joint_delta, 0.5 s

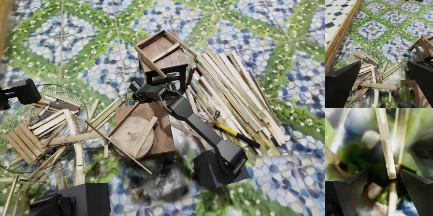R joints 30 179 128 -31 0 2, 449 -52 15, 12 7 -99, 47 -88 0, 62. L joints 1 70 74 -45 0 1, 351 314 568, 76 1 -65, 0 -100 -1, 86. Camera 0 -46 1007, 38 -10 -92, -25 -97 0

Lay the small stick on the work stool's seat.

R501503505497502501438
